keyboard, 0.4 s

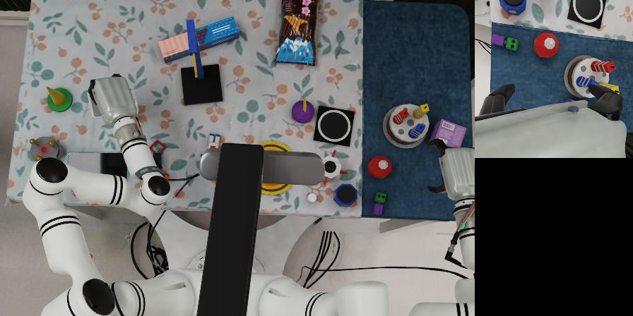R 431 1264 236, -28 93 25, -2 -26 96, 86, tips -2 51 131, -2 152 138, -12 91 82, -30 90 78, -49 95 76. L -290 1320 403, -16 96 20, -21 -24 95, 69, tips 15 54 135, 17 140 143, 22 87 83, 39 88 76, 57 95 71. Camera 1449, 0 98 20, 100 0 0

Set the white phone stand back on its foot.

R> z5 L> d8 f21 w2 k9 e6 j22 x45
